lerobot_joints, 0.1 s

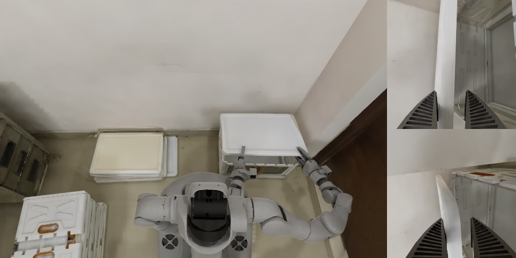R joints -81 -64 12 -51 142 -53 22, 450 -590 403, 91 23 -35, -37 5 -93, 47. L joints 56 -14 68 -80 89 55 -11, 451 -247 404, 90 -25 -35, -37 -4 -93, 51. Camera -176 36 1725, 51 2 -86, 2 -100 -2
{"right_j1.pos": -80.6, "right_j2.pos": -63.7, "right_j3.pos": 11.9, "right_j4.pos": -50.9, "right_j5.pos": 142.5, "right_j6.pos": -53.4, "right_j7.pos": 22.0, "right_grip.pos": 39, "left_j1.pos": 55.8, "left_j2.pos": -14.2, "left_j3.pos": 68.2, "left_j4.pos": -79.8, "left_j5.pos": 88.5, "left_j6.pos": 55.4, "left_j7.pos": -11.0, "left_grip.pos": 43}

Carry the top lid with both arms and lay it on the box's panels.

{"right_j1.pos": -78.4, "right_j2.pos": -63.7, "right_j3.pos": 10.0, "right_j4.pos": -49.0, "right_j5.pos": 141.2, "right_j6.pos": -54.4, "right_j7.pos": 22.9, "right_grip.pos": 7, "left_j1.pos": 54.6, "left_j2.pos": -13.9, "left_j3.pos": 69.0, "left_j4.pos": -78.9, "left_j5.pos": 86.4, "left_j6.pos": 56.2, "left_j7.pos": -10.1, "left_grip.pos": 11}
